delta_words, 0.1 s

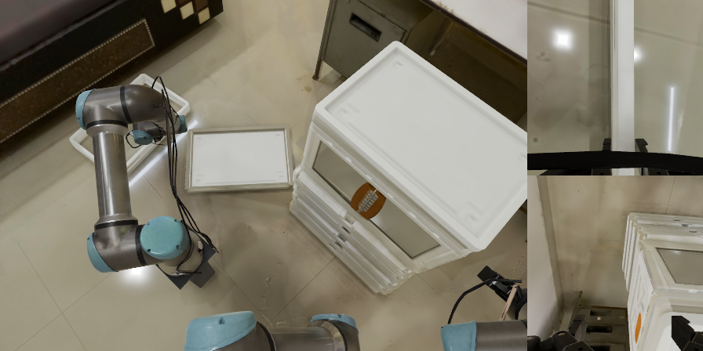R 488 735 83, 33 87 36, -74 0 67, 87. L -540 1513 890, -8 99 6, -80 -11 59, 28. Camera 1572, 0 91 41, 100 0 0

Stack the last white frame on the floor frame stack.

R open 1 L right 1 up 30 near 1 open 16
